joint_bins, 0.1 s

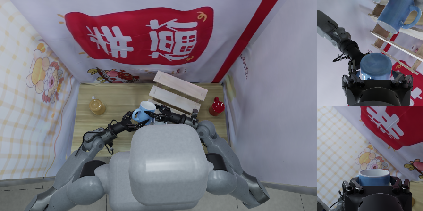R joints 90 -50 -155 133 74 -26 -25, 314 20 358, 40 91 6, 66 -24 -71, 79. L joints -83 39 153 -130 118 -6 -34, 287 32 330, 40 -92 2, 78 32 -54, 88. Camera 23 -17 1331, 29 -2 -96, -6 -100 0

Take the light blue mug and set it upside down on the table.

128 128 128 128 128 128 128 181 128 134 126 128 131 123 127 182
